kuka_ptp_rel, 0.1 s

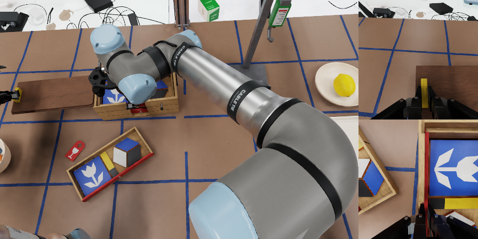R joints 124 -43 63 -110 -90 299, 574 170 85, 0 1 -100, 100 8 0, 7. L joints -49 -108 -125 -3 67 29, 600 584 135, 64 5 -77, 8 -100 0, 13. Camera 177 -12 798, 42 4 -91, -2 -100 -5

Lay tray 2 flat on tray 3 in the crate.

R: PTP_REL {A1 0.00, A2 0.05, A3 0.04, A4 -0.09, A5 0.00, A6 0.00}
R: GRIP(0.2)
L: GRIP(0.0)
